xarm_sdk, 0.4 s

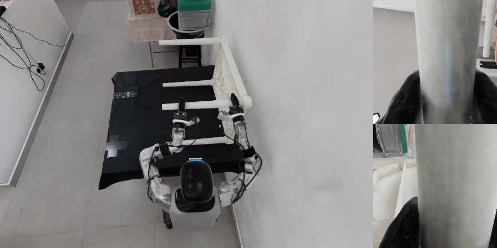R 435 -217 413, 98 11 17, -17 -3 99, 40. L 419 27 428, 90 -17 39, 41 4 -91, 32. Camera -186 40 1159, 55 -2 -84, -5 -100 -1
right.set_servo_cartesian([435.5, -216.9, 412.9, 80.3, -0.5, 96.2])
right.set_gripper_position(439)
left.set_servo_cartesian([418.5, 27.5, 428.1, -66.6, 6.1, -98.2])
left.set_gripper_position(345)

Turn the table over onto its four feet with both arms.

right.set_servo_cartesian([438.0, -204.4, 411.5, 80.3, 0.7, 96.8])
right.set_gripper_position(0)
left.set_servo_cartesian([419.0, 37.2, 423.8, -65.8, 5.0, -98.2])
left.set_gripper_position(0)
